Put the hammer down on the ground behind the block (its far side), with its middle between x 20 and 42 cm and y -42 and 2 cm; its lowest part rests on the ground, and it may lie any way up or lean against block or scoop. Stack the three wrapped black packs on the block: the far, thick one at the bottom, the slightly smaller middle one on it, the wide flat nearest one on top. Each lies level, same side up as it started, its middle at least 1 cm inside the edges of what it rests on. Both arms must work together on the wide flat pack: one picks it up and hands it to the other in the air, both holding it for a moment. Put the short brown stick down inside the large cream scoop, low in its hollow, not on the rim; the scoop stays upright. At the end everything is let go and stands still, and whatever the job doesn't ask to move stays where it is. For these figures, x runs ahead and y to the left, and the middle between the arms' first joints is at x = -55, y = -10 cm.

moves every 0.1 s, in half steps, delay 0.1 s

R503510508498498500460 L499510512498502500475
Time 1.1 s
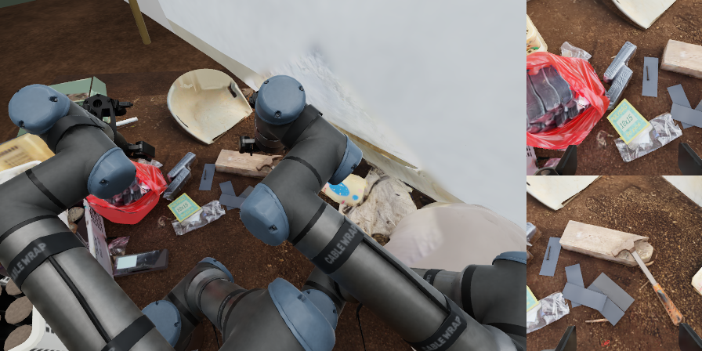C552 R505629372496588547600500508088 L414630366496589546600500508088

R507522515496494500460 L500518524496506500475
R517550536492486499460 L499542558490512499475
R525576552488480499490 L498564586484518499490
R537608576484472497461 L497590622478526500483
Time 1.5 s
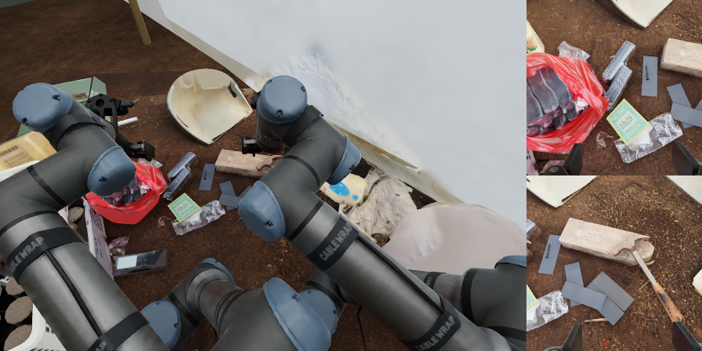C552 R506632375494589545599500512064 L414633370498590544600500504065

R546632594480466496476 L495608650472532502500
R553650607478460494491 L495622668470536503500
R558662616478458494493 L496630678468538503500
R560668618476456494500 L496636684467540505500
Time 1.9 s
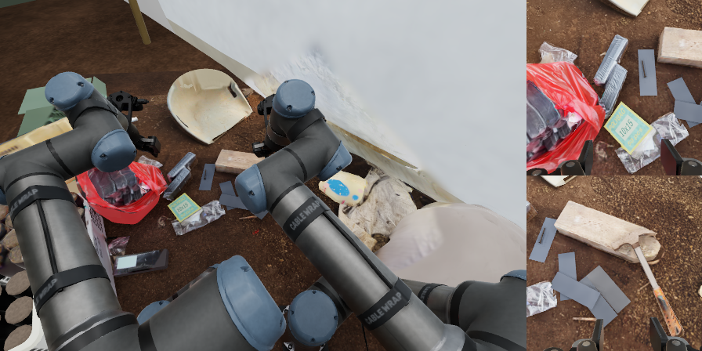C552 R511648386491593536597500526040 L413646388503594533600500491063

R562670620477454492500 L498638687467540507500
R562672618477454492500 L496640686467540507500
R562672618477454490500 L495640688467540509500
R554676611481460490500 L496642684467540509500
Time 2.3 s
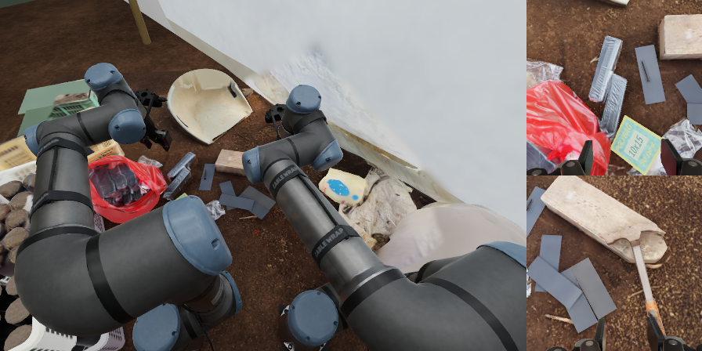C552 R519672402488597523589500546040 L412664413505598517596500473063

R547680605483464490500 L496644682469540511500
R531678585489472493500 L496660662471536511500
R518674568490480495500 L497672642475532510500
R508644547494488497500 L499682606481524508500
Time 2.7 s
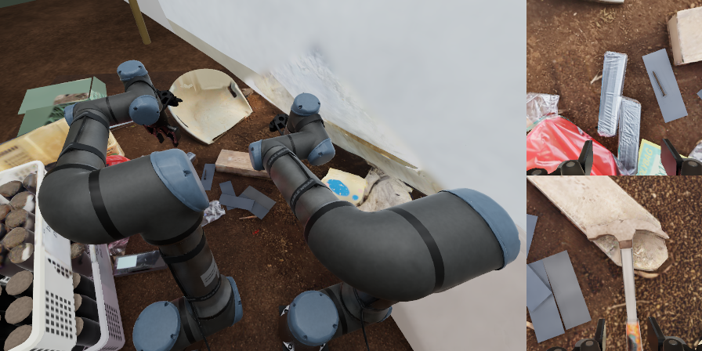C552 R523690412489598516583500556040 L411680432503600506592500460063

R501618530496492498500 L499684576488516505500
R498578518 L500658546494510503500
R499548510 L500630526496506502500
R499526506 L501588512
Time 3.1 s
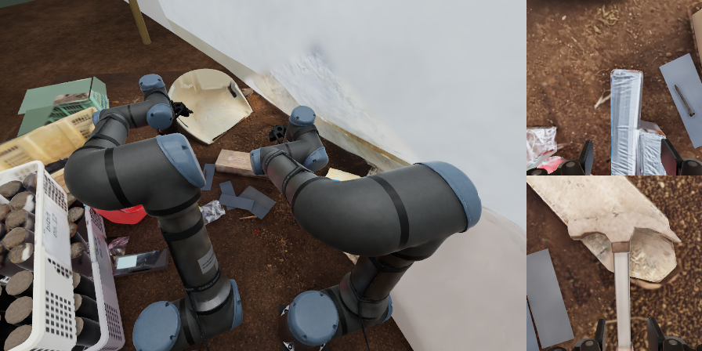C552 R523703416489598514581500559040 L411701440501600501589500454063

R500512502 L501554506
R500504502 L502530502
L502516500
L502508500
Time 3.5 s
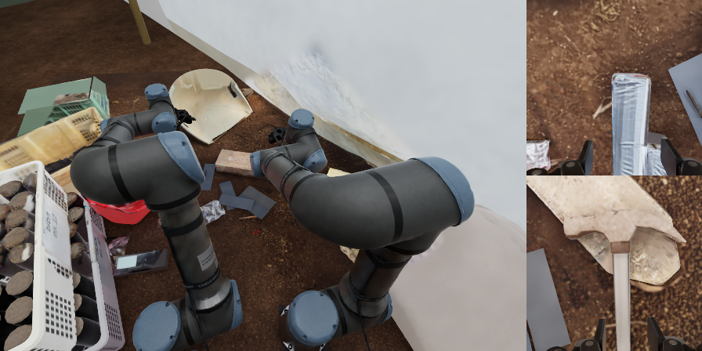C552 R523706416490598514581500559040 L411707441501600500588500453063

R500496500 L502504500
R500496500
R500496500
R500496500
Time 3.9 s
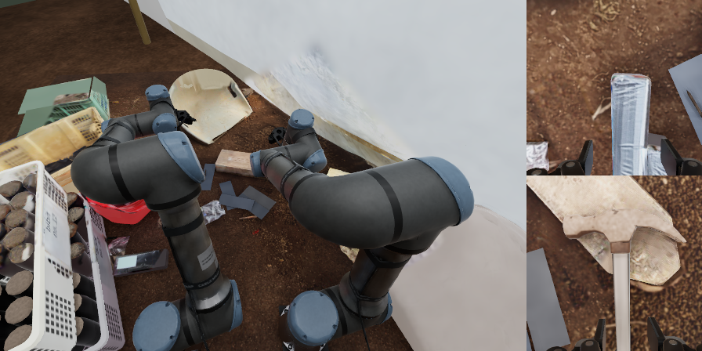C552 R523706416490598514581500559040 L411707441500600500588499453063

R500496500
hold
hold
hold
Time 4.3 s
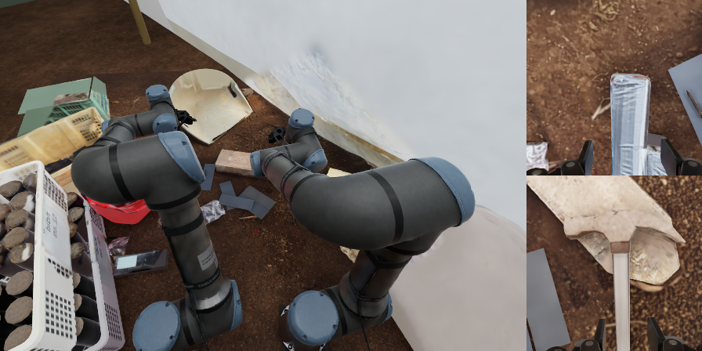C552 R523705416489598515581500559040 L411708441500600500588499453063

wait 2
R500512500
R500522502
R496548504
R494572503500502500500
R492578503
R492576505
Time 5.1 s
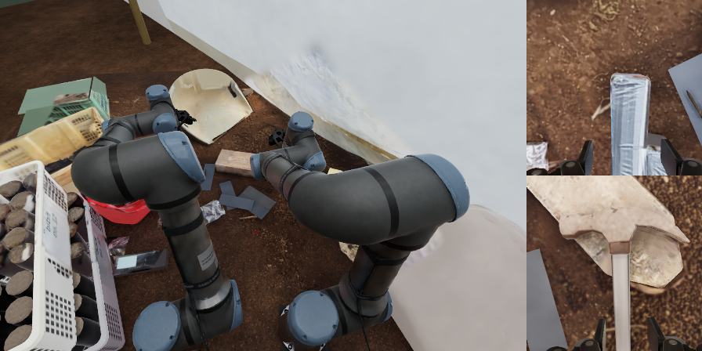C552 R523711417489598515581500559040 L411707441500600500588499453063

R492568505
R493558505
R496544504
R496532502
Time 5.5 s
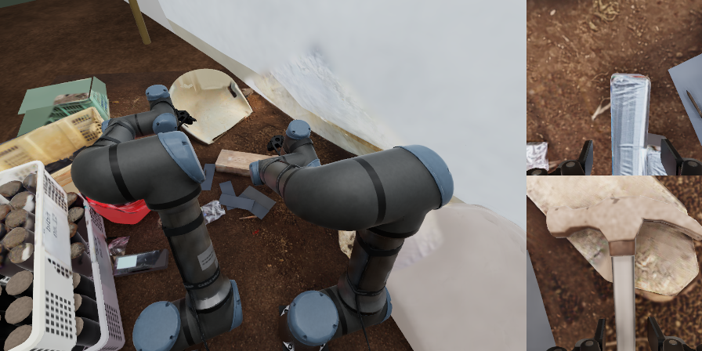C552 R522718418489598515581500558040 L411707441500600500588499453063

R498522500
R498514500
R498510500500500500460
R500508498500500500460
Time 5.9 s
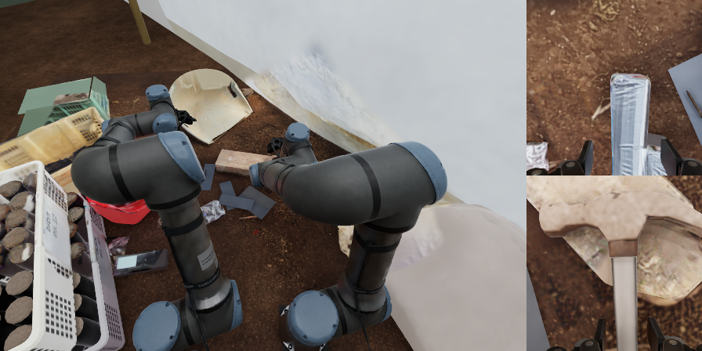C552 R522720418489598515581500558040 L411707441500600500588499453063

R500506498500500500460
R500504498
R500502498500500500469
R500502500500500500481
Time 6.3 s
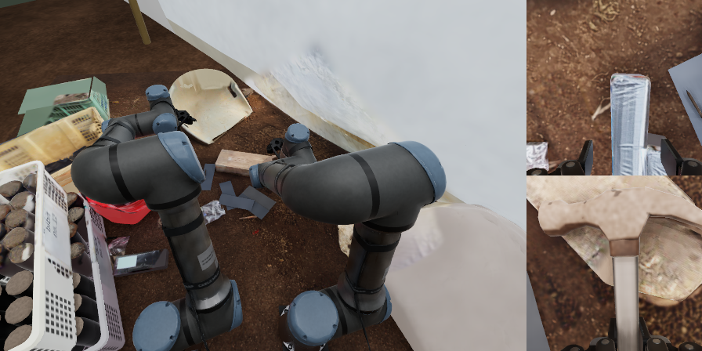C552 R522721418489598515581500558020 L411707441500600500588499453063

R500486500498500498480
R500470498496500498480
R500428500493500493490
R499388506489500493490
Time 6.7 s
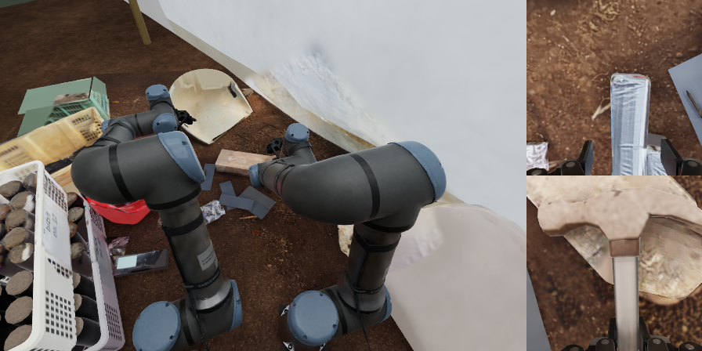C552 R522720417490599514581500558021 L411707441500600500588499453063

R495372534489500491490
R491370559487500491490
R482398611489500491490
R474428654491500493490
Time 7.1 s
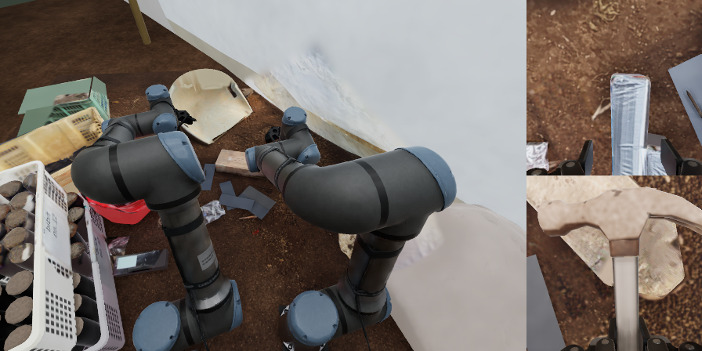C552 R521705422494599509581500558021 L411707441500600500588499453063

R467458692491500493490
R465476718492500495490
R463488734492500495490
R463494740494500495490
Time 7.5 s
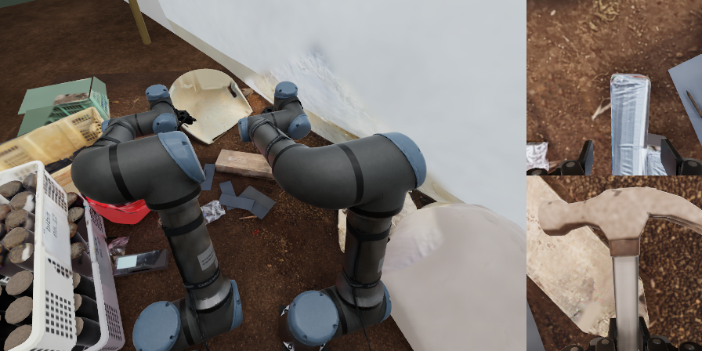C552 R517701446497600505581500558021 L411707441500600500588499453063

R462498744494500495490
R462500744494500495490
R466526724494500495490
R468550704494500495490
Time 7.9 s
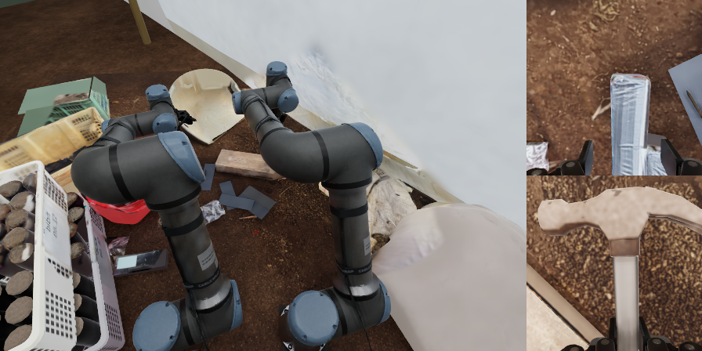C552 R511701476499600502581500558021 L411707441500600500588499453063

R476588655
R484620613
R492618570
R496606540
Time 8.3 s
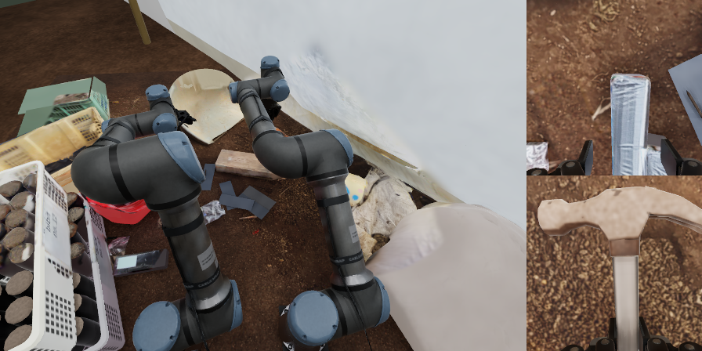C552 R508712494500600500581500558021 L411707441500600500588499453063

R500570520
R501540510
R501518506
R502508502
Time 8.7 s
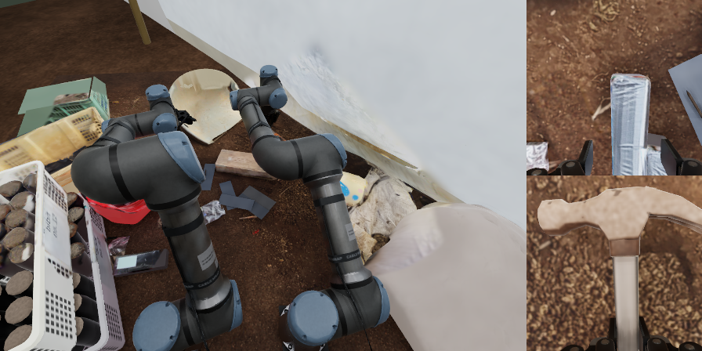C552 R508721496500600500581500558021 L411707441500600500588499453063

hold
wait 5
R500508500 L500512498
R500520500 L500524496
R500532500 L505548494
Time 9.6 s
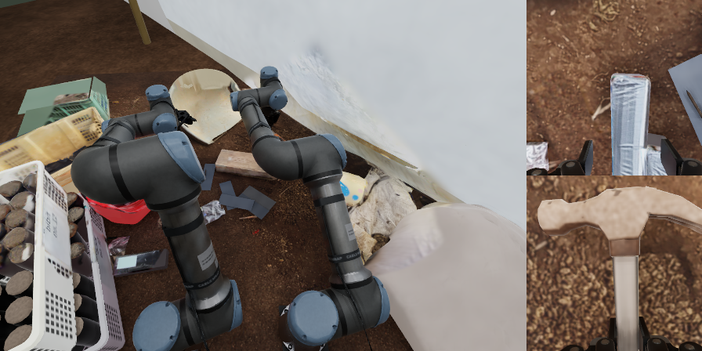C552 R508722496500600500581500558021 L411708441500600500588500453063

R500544500 L507570493500502500500
R500540500 L507576493
R500534500 L505576494
R500522500 L504566496
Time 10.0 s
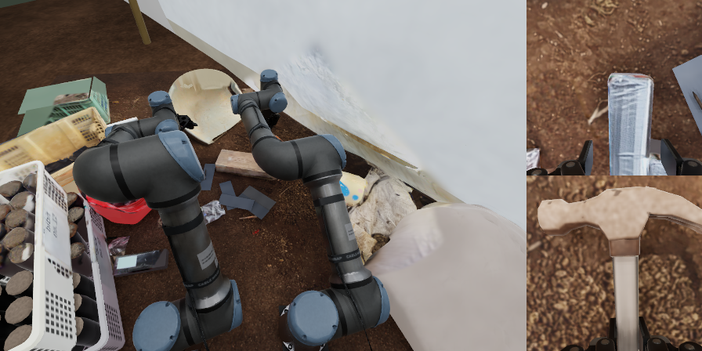C552 R508726496500600500581500558021 L412715440500600500588500453063

R500516500 L504558498
R500510500500498500522 L504544498
R500508500500498500522 L504532500
R500506500500500500522 L502522500
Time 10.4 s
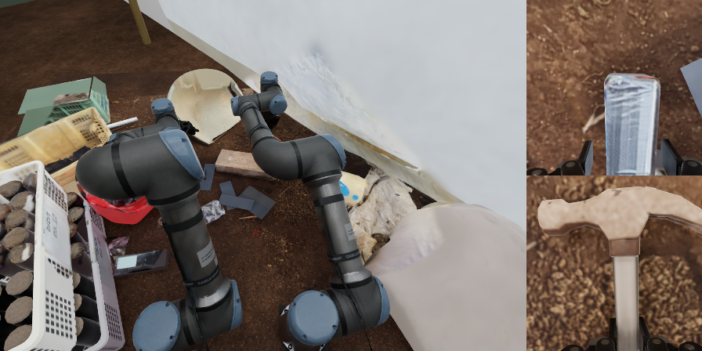C552 R508727496500600500581500559021 L412722440500600500588500453063

R500504500500500500522 L502514500
R500488498500500500521 L502510500500502500460
R500472498500500500505 L502508500500502500460
R500428498 L502506498500500500460
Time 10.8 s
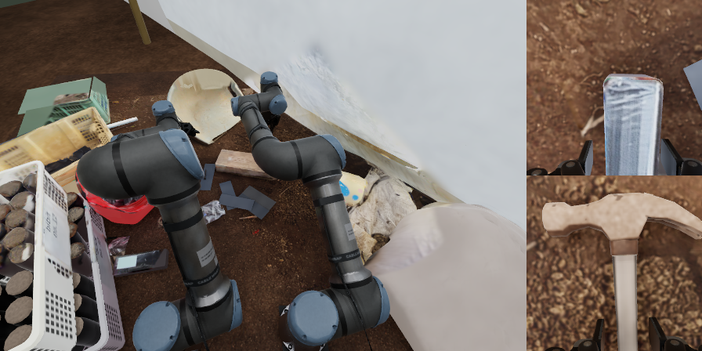C552 R508728496500600500581500559042 L412723440500600500588500452063

R500386498 L502506498
R505342492502496500500 L502504500500500500460
R510314481504494502500 L502502500500500500460
R528310452509484507540 L502488498498500500460
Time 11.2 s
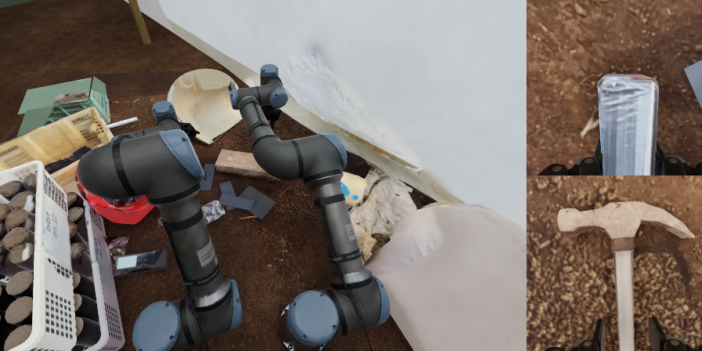C552 R509714496500600500581500559042 L412723440500600501588500452041

R543316425515474511540 L502472498498500500460
R562346391519464518540 L502432498
R576374366524454522540 L500392500
R586398347526448526537 L506356503502494502490
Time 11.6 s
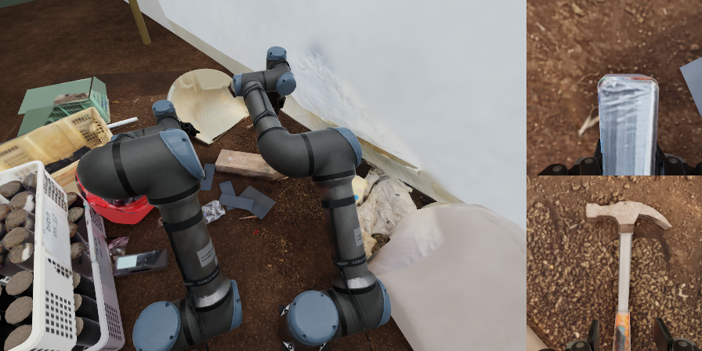C552 R514693487494600506573500568066 L412719440501600499588499452041

R593414334525444530522 L512336503502488502490
R596424328525444532507 L536352503502468502490
R596428324525442534506 L558372505502450500490
R596430324523442536500 L586412506500426500490
